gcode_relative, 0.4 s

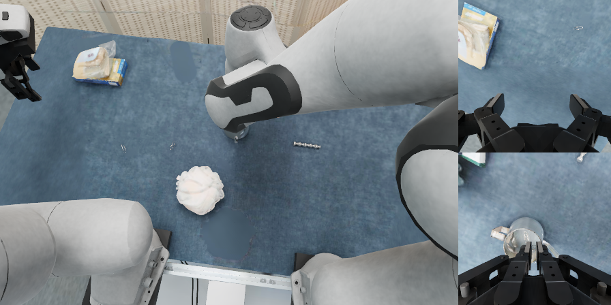R 384 26 117, 0 0 -100, -89 -45 0, 7. L 332 524 221, 0 0 -100, -91 -41 0, 85. Camera -1 -1 815, 36 6 -93, 16 -99 0

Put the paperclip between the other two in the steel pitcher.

T1 G91 G1 X7.6 Y9.6 Z-0.6 A0.1 B0.1 C3.6 S0.0
T2 G91 G1 X0.0 Y0.0 Z0.0 A0.0 B0.0 C0.0 S85.0
